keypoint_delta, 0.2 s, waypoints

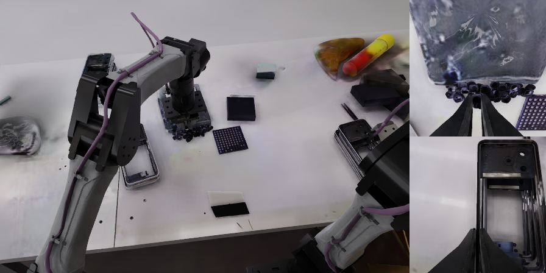R 385 638 389, -19 79 58, 95 0 31, 4. L -47 673 533, 2 100 2, 96 -3 27, 9. Camera 706, 0 81 59, 100 0 0

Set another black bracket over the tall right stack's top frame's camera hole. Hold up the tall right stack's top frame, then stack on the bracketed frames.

R456485501502500501494500498 L492449496485501509495500510
